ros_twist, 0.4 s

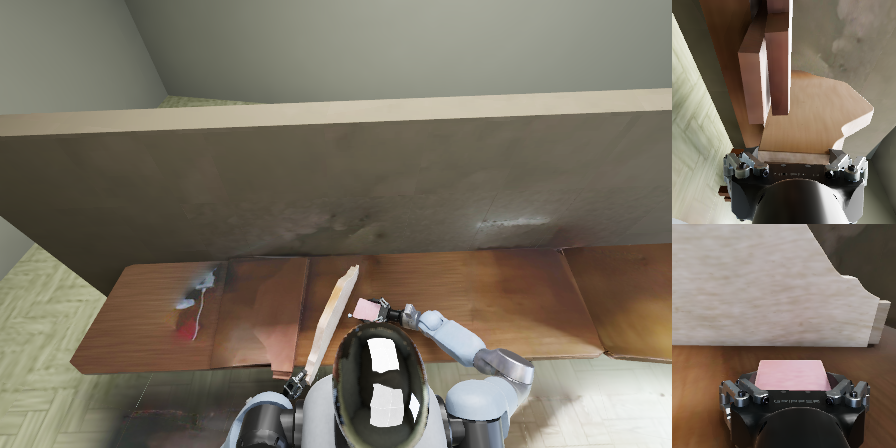R 491 -49 5, 39 85 -37, 91 -41 0, 91. L 241 170 43, 69 -72 2, 1 4 100, 88. Camera -85 52 1346, 62 0 -79, -3 -100 -2

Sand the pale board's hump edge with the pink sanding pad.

right_twist: {linear: {x: -0.001, y: 0.001, z: -0.002}, angular: {x: -0.02, y: 0.00, z: 0.00}}
right_gripper: {position: 0.103}
left_twist: {linear: {x: -0.001, y: 0.002, z: -0.003}, angular: {x: 0.00, y: 0.02, z: 0.00}}
left_gripper: {position: 0.103}
